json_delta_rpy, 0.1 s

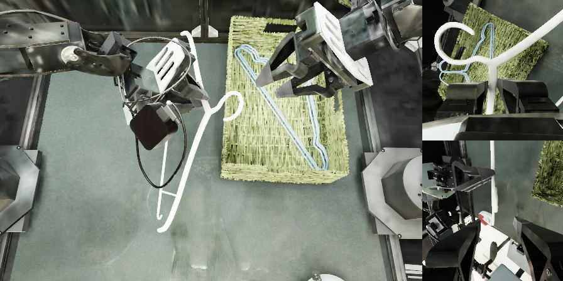R 95 -106 338, -1 70 -72, 0 -72 -70, 39. L 118 -4 246, 0 -70 -71, -41 65 -64, 11. Camera -117 -18 710, 33 -1 -94, 1 -100 1

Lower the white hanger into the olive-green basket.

{"right": {"grip": 0.78}, "left": {"position": {"x": 0.1, "y": 0.4, "z": -0.1}, "grip": 0.00}}
